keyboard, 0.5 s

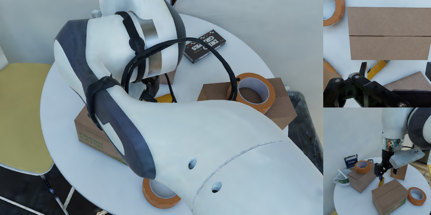R -11 615 405, 0 100 2, -90 -1 43, 87. Camera 824, 10 85 51, 99 -12 0

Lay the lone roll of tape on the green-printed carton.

> d1 f3
